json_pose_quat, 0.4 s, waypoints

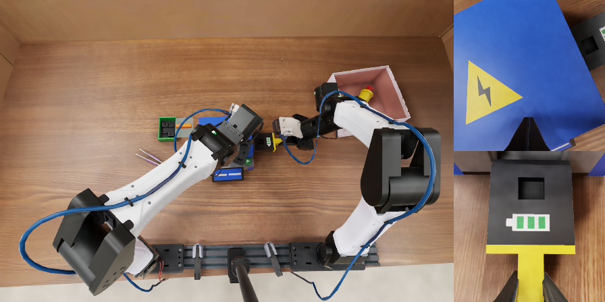R 338 -151 29, -2 58 -81, 100 4 1, 16. L 295 9 113, 35 -14 -93, -39 -92 -1, 0. Camera 63 31 787, 31 -1 -95, -1 -100 0
{"right": {"position": [0.338, -0.151, 0.029], "rotation": [0.220, -0.659, -0.686, -0.215], "gripper": 0.016}, "left": {"position": [0.295, 0.009, 0.113], "rotation": [0.032, 0.961, -0.197, 0.190], "gripper": 0.000}}

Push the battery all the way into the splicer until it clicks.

{"right": {"position": [0.337, -0.146, 0.028], "rotation": [0.227, -0.662, -0.684, -0.209], "gripper": 0.001}, "left": {"position": [0.291, 0.008, 0.108], "rotation": [0.039, 0.963, -0.203, 0.173]}}
